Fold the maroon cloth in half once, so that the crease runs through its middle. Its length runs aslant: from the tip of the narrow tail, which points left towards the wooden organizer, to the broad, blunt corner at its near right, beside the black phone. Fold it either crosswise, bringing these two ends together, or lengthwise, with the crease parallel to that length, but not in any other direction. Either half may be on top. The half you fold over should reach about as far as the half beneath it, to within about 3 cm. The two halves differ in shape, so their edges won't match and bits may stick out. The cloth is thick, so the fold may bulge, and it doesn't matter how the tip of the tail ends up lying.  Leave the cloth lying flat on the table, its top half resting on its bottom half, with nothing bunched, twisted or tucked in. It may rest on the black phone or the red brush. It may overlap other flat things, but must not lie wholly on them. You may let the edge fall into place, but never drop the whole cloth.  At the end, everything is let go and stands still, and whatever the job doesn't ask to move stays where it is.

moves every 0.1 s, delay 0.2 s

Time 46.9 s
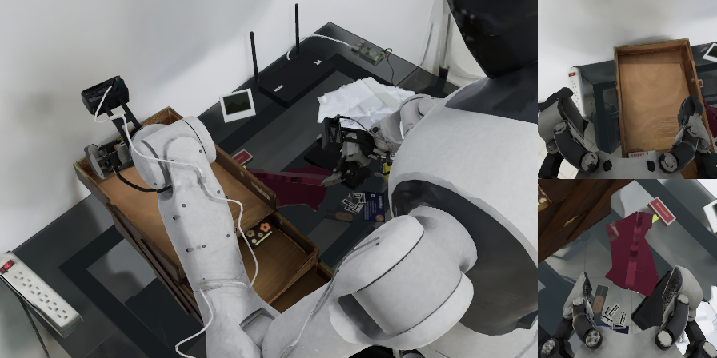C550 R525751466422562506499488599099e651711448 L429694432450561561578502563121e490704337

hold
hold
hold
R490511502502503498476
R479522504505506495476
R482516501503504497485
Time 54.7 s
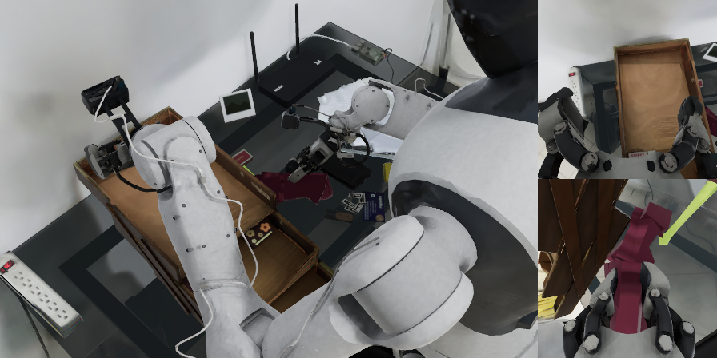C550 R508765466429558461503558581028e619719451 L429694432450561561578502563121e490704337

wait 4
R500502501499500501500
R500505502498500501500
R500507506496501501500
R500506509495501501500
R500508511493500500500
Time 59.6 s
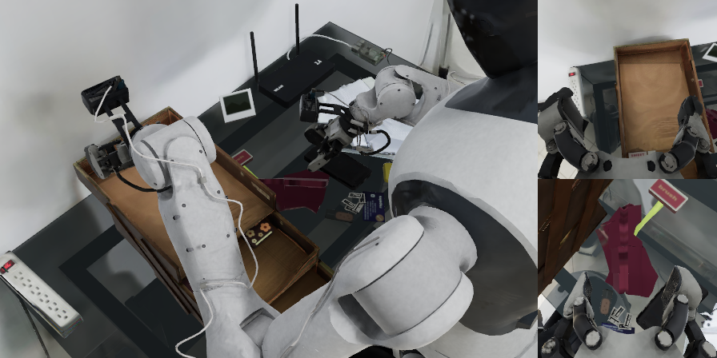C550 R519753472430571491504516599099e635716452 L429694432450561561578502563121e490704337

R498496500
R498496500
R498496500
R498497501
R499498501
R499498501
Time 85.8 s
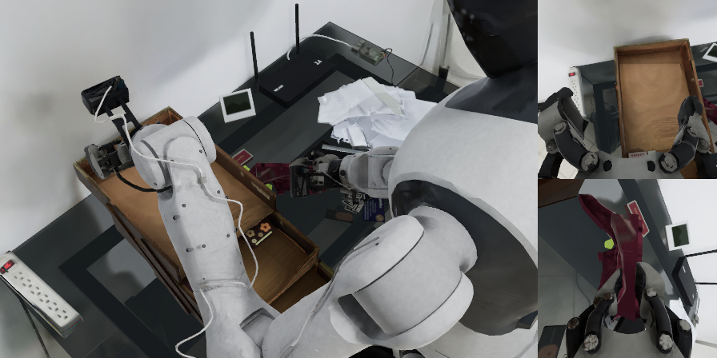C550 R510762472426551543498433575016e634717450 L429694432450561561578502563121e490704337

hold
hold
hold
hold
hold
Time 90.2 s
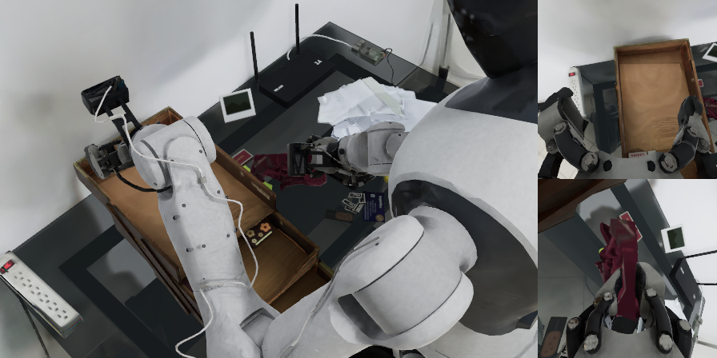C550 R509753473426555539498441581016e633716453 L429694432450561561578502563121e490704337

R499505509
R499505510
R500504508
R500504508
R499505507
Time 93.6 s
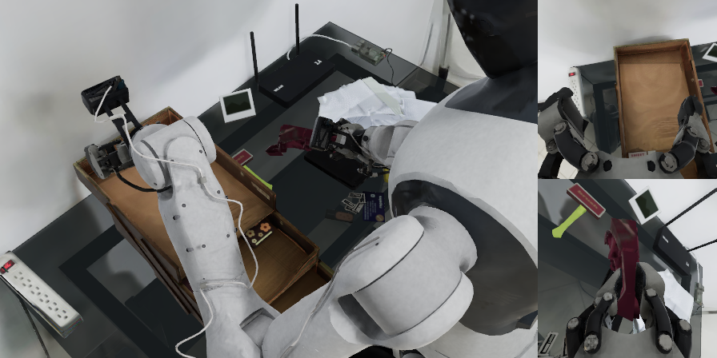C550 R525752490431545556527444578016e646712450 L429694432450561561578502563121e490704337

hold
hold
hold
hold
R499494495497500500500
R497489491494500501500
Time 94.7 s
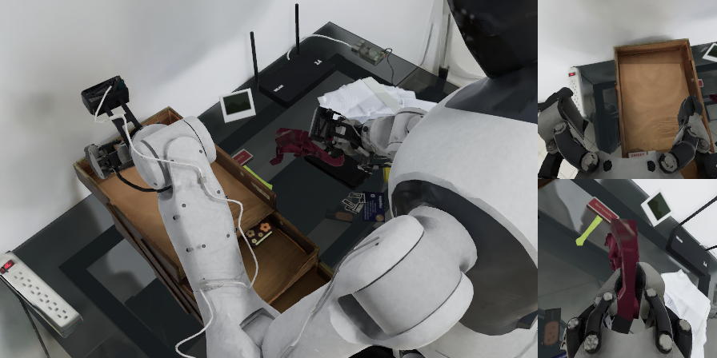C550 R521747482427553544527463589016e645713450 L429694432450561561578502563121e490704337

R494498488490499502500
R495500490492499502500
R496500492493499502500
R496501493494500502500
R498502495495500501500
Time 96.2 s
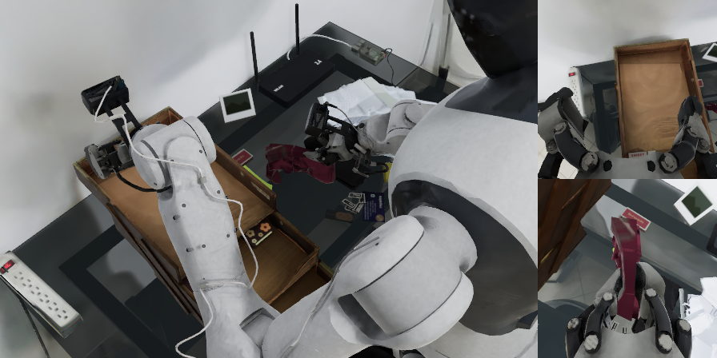C550 R517749474423557527525488596016e643715448 L429694432450561561578502563121e490704337

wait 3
R499494500493499499500
R497488499486498497500
R494480504485499497500
R492478505485500496500
R492481505484501495500
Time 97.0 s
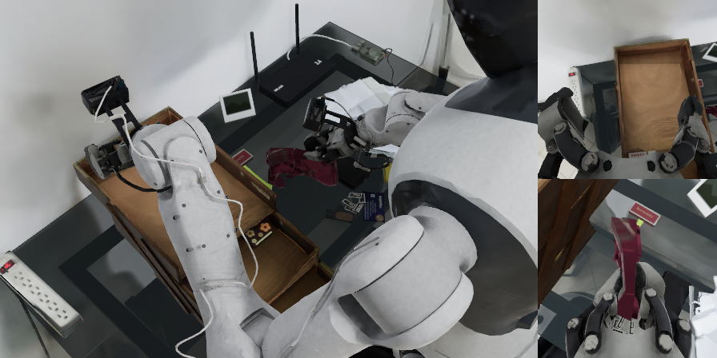C550 R517747472425564517523501597016e641715449 L429694432450561561578502563121e490704337

R492482504484501496500
R493487505484501496500
R494490505485502495500
R496494505492502497500
R497496504
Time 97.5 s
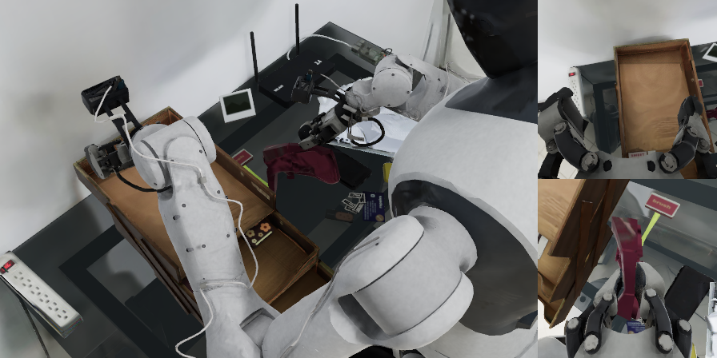C550 R514741472431573496525528593016e630716454 L429694432450561561578502563121e490704337

hold
hold
R500498501
R500498501
hold
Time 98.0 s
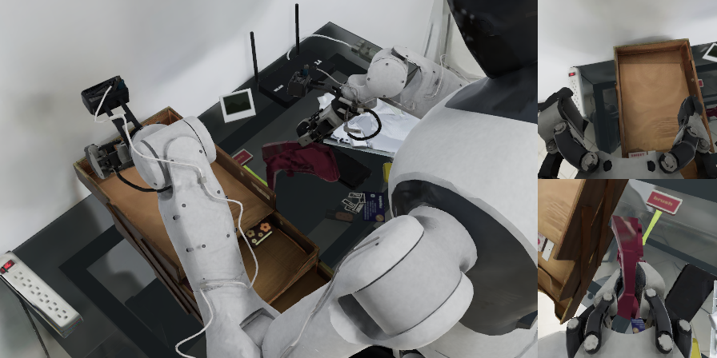C550 R514740473432573494526532591016e627716455 L429694432450561561578502563121e490704337

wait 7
R496502506497497503500
R493503513494494507500
R492506521494496508500
R494507519495497507500
R495506515495497505500
R496504511496498503500
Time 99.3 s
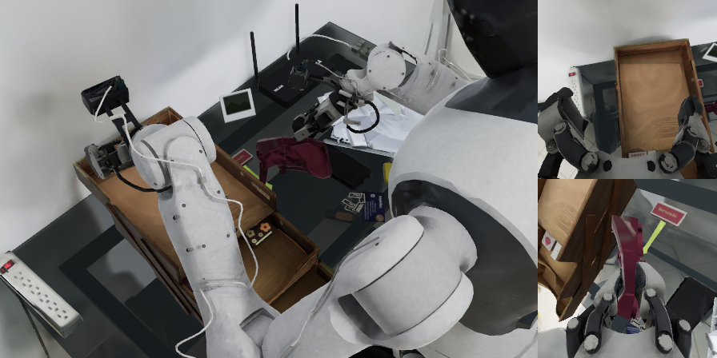C550 R511740477426566483515540590016e626716456 L429694432450561561578502563121e490704337

R496504509498499503500
R496504506498499503500
R497505506497499503500
R496504506497499503500
R497504506498500502500
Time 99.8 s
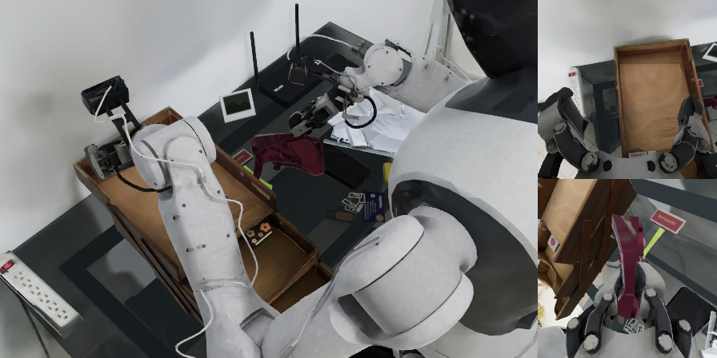C550 R509743482423559476508546589016e624715458 L429694432450561561578502563121e490704337

R496503506498499502500
R497502504
R499501502
hold
hold
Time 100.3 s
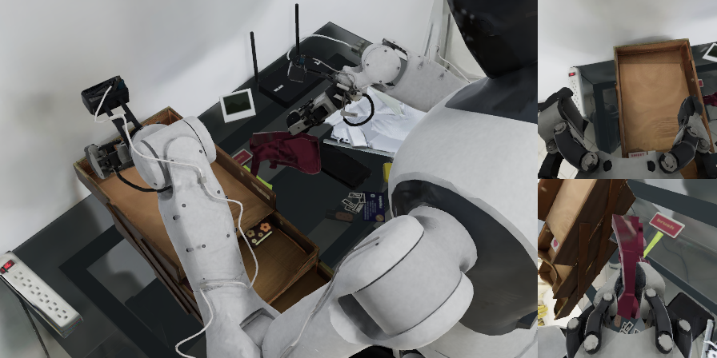C550 R508744484422557474505548588016e622715459 L429694432450561561578502563121e490704337

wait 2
R500506501496499502500
R502512503493497504500
R505516510492495504500
R506514513493494504500
R507514515493494502500
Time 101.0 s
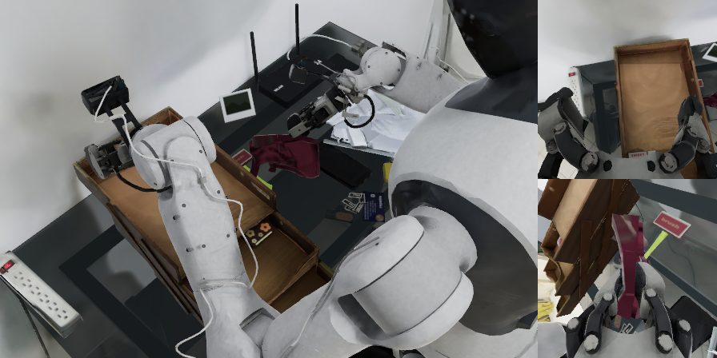C550 R509747485421551467499554584016e621715460 L429694432450561561578502563121e490704337

R506514514493494501500
R503509510496496500500
R501508507499497500500
R501508506500497500500
R502509506499498499500e494491512
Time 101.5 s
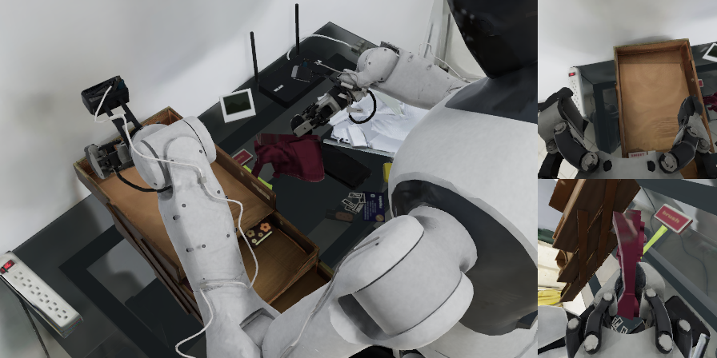C550 R512752490423544454488561578016e615711466 L429694432450561561578502563121e490704337

R500505504e497492511
R502507504502499499500
R501507503
R501508504502500499500
R500507503503500500500
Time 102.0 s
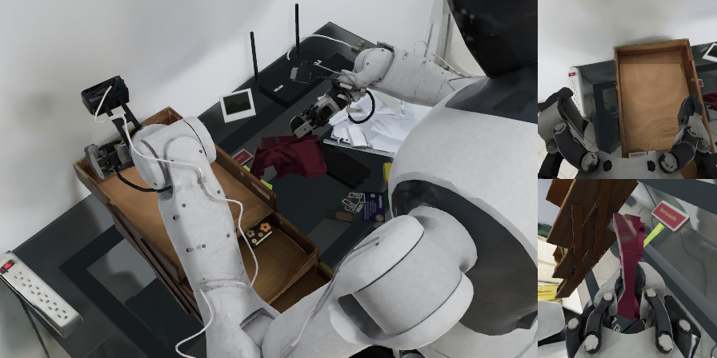C550 R512755492424544452486561578016e613709468 L429694432450561561578502563121e490704337

R499504501
R500503500
hold
hold
hold
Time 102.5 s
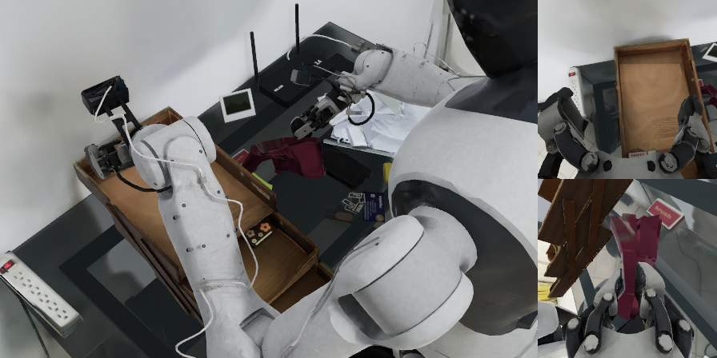C550 R512758493424545453486559579016e612709468 L429694432450561561578502563121e490704337

hold
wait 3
R505495500499501499500
R510490501499502498500
R514490504499502499500
R514490506498502500500
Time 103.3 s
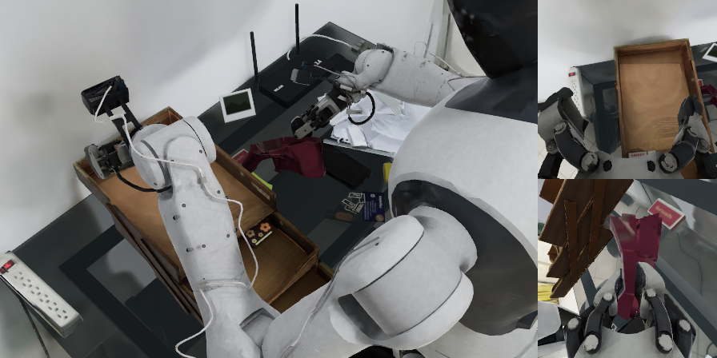C550 R513756493424545453487560579016e613709469 L429694432450561561578502563121e490704337

R509494512
R504498515
R501499512
R500500509e497492510
R500502508e496491510
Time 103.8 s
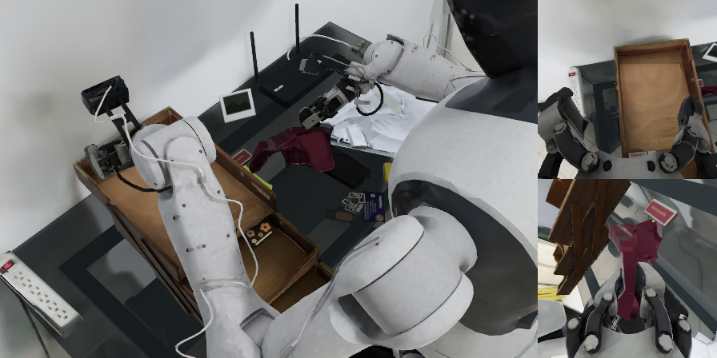C550 R517753498423545454489561578016e616707470 L429694432450561561578502563121e490704337

R501504510
R500503509
R499501505
R500502504
R500504505
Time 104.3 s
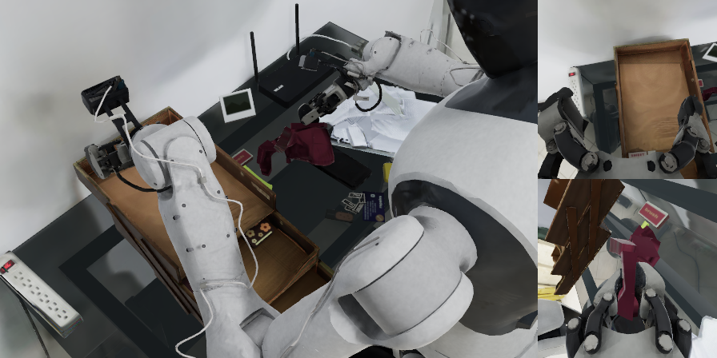C550 R517754501423545454489561578016e614705473 L429694432450561561578502563121e490704337

R500504506
R500502503
hold
hold
hold
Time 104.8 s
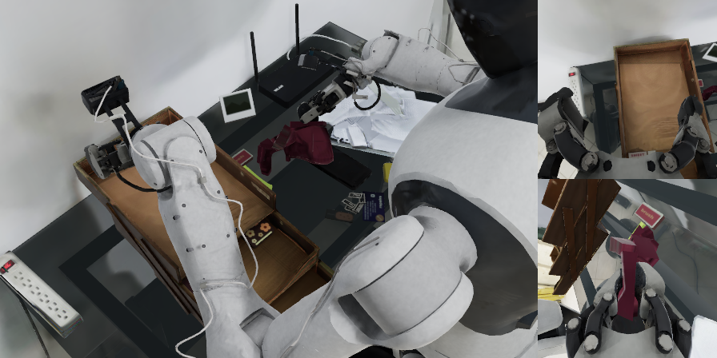C550 R516755504423545455489561578016e612704474 L429694432450561561578502563121e490704337

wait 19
R501500493
R502501486500499499500
R504504485
R504505488
R504504492
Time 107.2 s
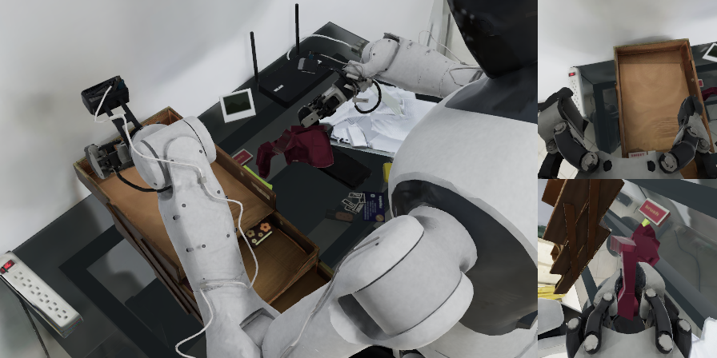C550 R517756500424545454489562578016e614705473 L429694432450561561578502563121e490704337

R503505497
R503506500
R502506501
R501505503
R500503506
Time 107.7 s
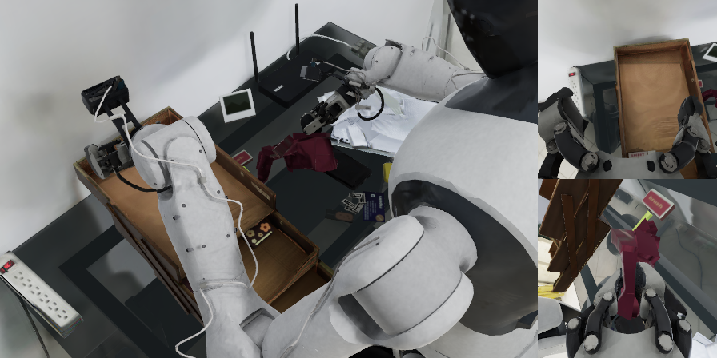C550 R518758497424546453489561578016e616707471 L429694432450561561578502563121e490704337

R499501508
R499500505
R499499502
hold
hold
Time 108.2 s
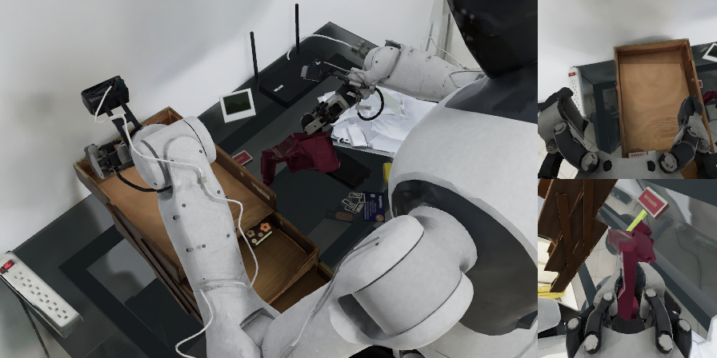C550 R519760499424546454489562578016e614706472 L429694432450561561578502563121e490704337

R499495508500501501500
R499490515500501502500
R500489519
R500491520
R500494513
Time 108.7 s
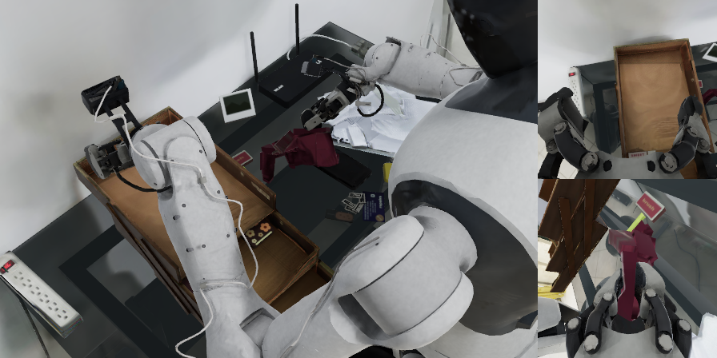C550 R519758502423545454489562578016e613705473 L429694432450561561578502563121e490704337

R499497510
R500500510
R499499511
R498498508
R499500507e502490509
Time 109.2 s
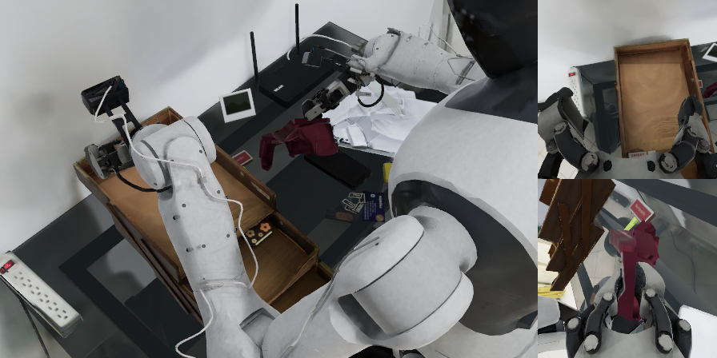C550 R519757508423545454489561578016e608701477 L429694432450561561578502563121e490704337

R501501508501502499500e503490509
R504503506
R501500502
hold
hold
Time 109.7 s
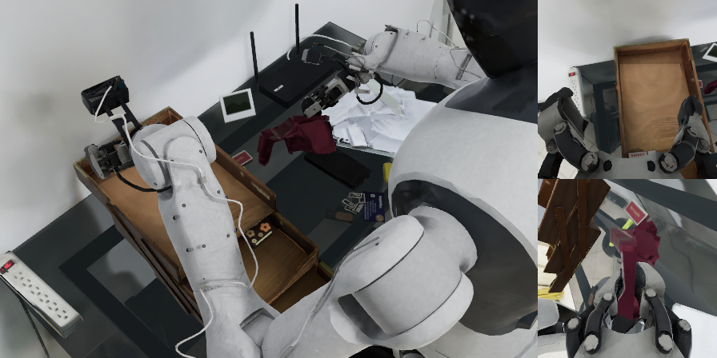C550 R519757510423546456491561579016e608698479 L429694432450561561578502563121e490704337

hold
hold
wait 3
R503500498500506501500
R505500494501512501500
R510503487502515499500
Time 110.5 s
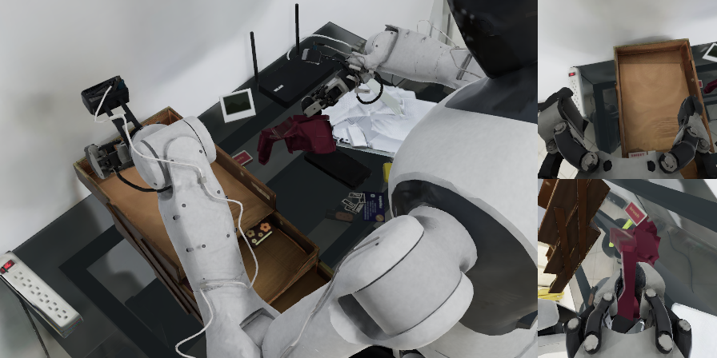C550 R518756511421545458493561579016e611698479 L429694432450561561578502563121e490704337

R510503484502516498500
R510502482502516498500
R509502482502517499500
R509502481502517500500
R508503480502515499500
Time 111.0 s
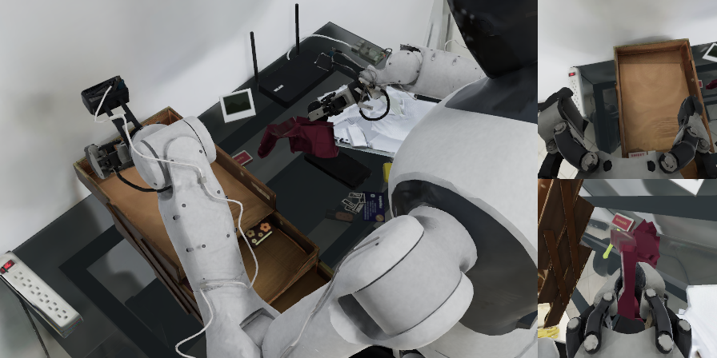C550 R522756506413548489522558579016e636704470 L429694432450561561578502563121e490704337

R506502486501508499500
R504501488500506499500
R504500493500509498500
R502500489500508499500
R501500491500506500500
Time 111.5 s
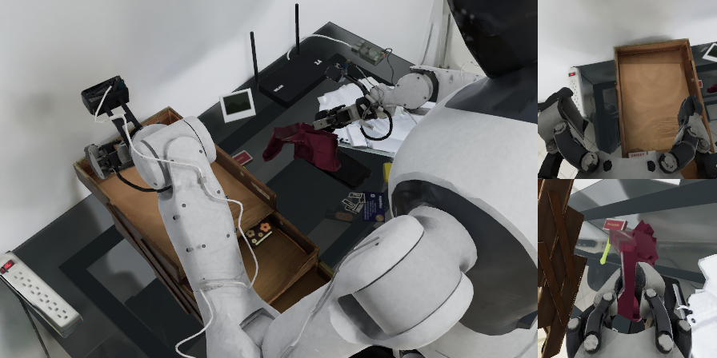C550 R524757501414550507538556574016e646705463 L429694432450561561578502563121e490704337

R501501492500506500500
R501501493501507499500
R501501491501508499500
R500500492500506500500
R500500494
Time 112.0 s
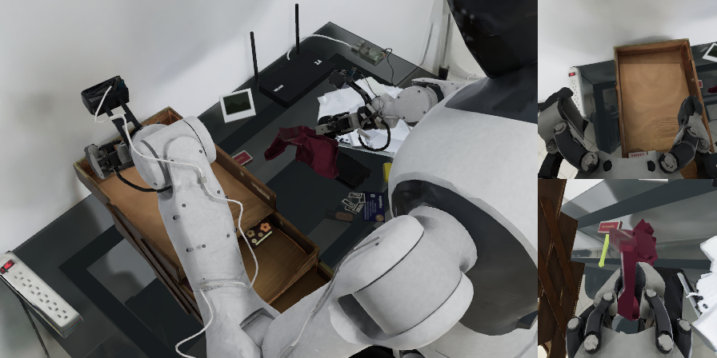C550 R525758498416551519549554569016e649706459 L429694432450561561578502563121e490704337

hold
Re499503496
Re499503496
hold
hold
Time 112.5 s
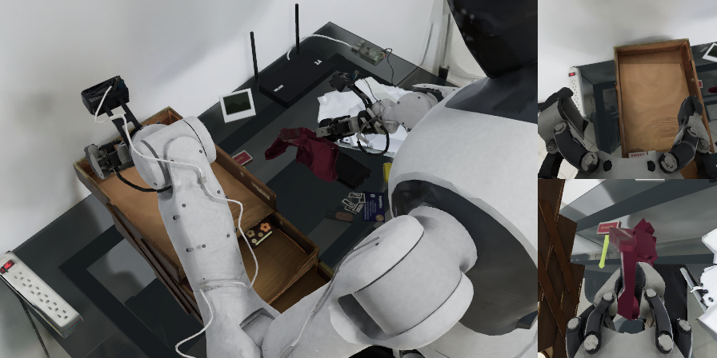C550 R525758496417551522551554567016e650707456 L429694432450561561578502563121e490704337

hold
R498498495
R496497491501500499500
R496497490
R496498491
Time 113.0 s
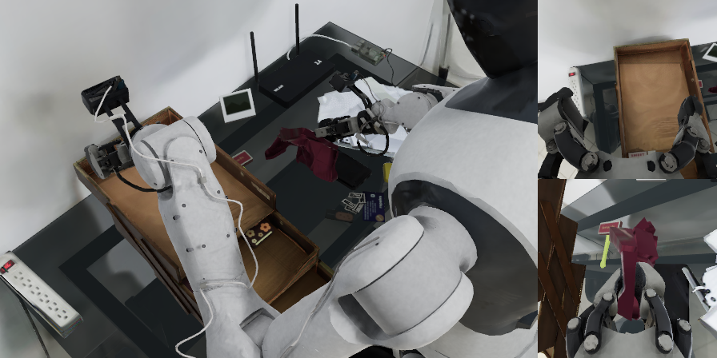C550 R525757495417551523551553567016e649708456 L429694432450561561578502563121e490704337

R497499493
R498499492
R498499492
R498499492
R499500496
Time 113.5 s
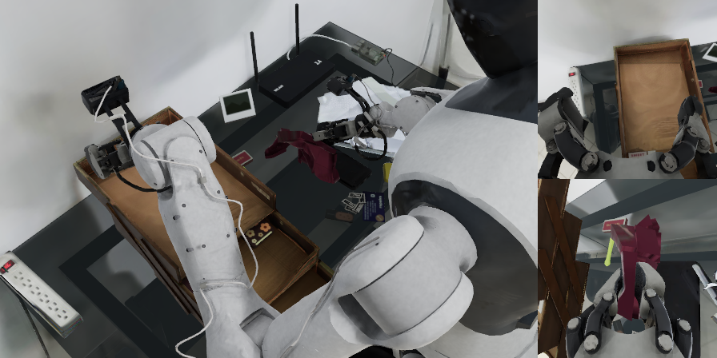C550 R523756491417552523552553567016e649708455 L429694432450561561578502563121e490704337

hold
hold
hold
R497495497
R495489493
R494489491
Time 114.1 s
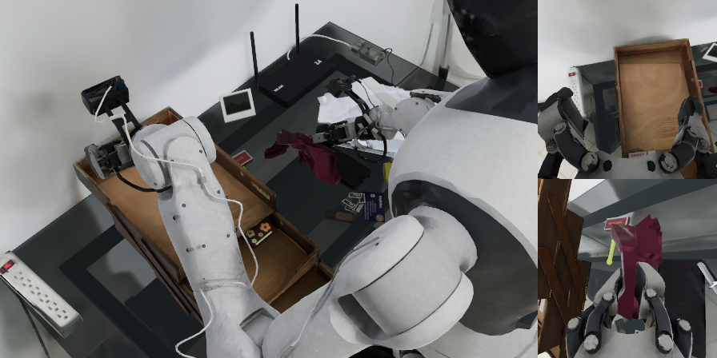C550 R523756490418552523552553567016e649709454 L429694432450561561578502563121e490704337

R494493493
R496497495
R498500499
R501502503
R501502504
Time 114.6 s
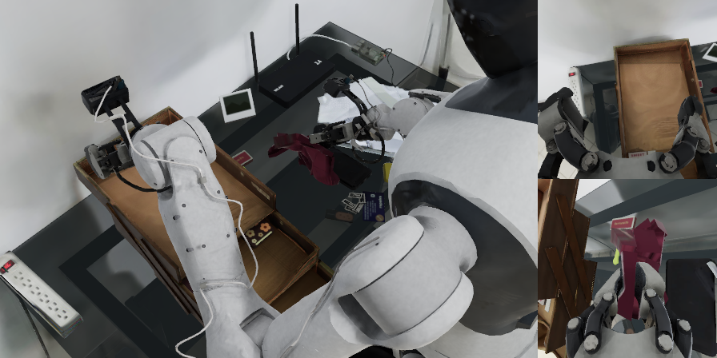C550 R521753487417552523552553567016e649709454 L429694432450561561578502563121e490704337

R501501503
R501500502
R500499502
hold
hold
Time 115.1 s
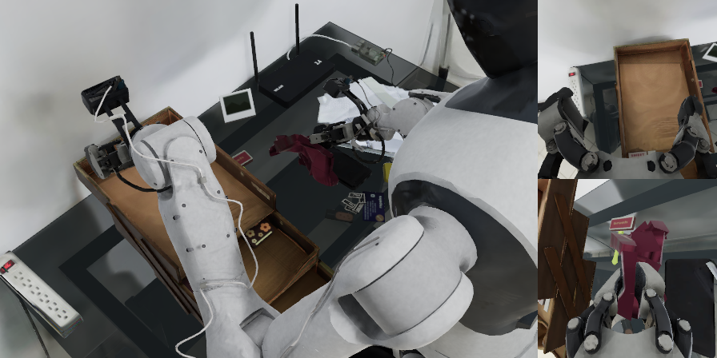C550 R521754487417552522551553567016e648709454 L429694432450561561578502563121e490704337

hold
R496496498
R491492495500500501500
R489492492
R491496493
R494498495
R497499496
R499499498
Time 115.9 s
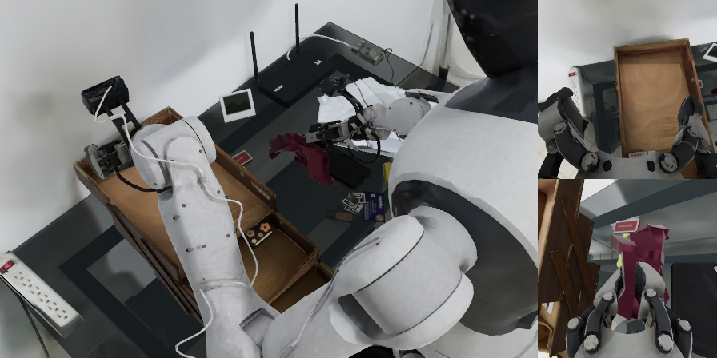C550 R518752486417551523551553567016e647710454 L429694432450561561578502563121e490704337

R499499498
R499500498
R499500498
hold
hold
